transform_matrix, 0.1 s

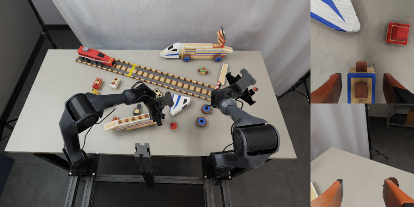R 311 -433 219, 55 -76 -34, -83 -54 -14, 51. L 230 -43 65, 8 -25 -97, -96 -27 -1, 50. Camera -192 -49 903, 50 3 -86, 3 -100 -2
right matrix: 0.077 -0.829 0.554 0.311 -0.359 -0.542 -0.760 -0.433 0.930 -0.141 -0.339 0.219; gripper: 0.051
left matrix: 0.255 -0.964 0.077 0.230 -0.932 -0.266 -0.247 -0.043 0.258 -0.009 -0.966 0.065; gripper: 0.050

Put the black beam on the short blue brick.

right matrix: 0.077 -0.828 0.555 0.312 -0.359 -0.542 -0.760 -0.433 0.930 -0.141 -0.339 0.219
left matrix: 0.269 -0.949 0.162 0.252 -0.903 -0.308 -0.299 -0.042 0.333 -0.066 -0.940 0.109; gripper: 0.083
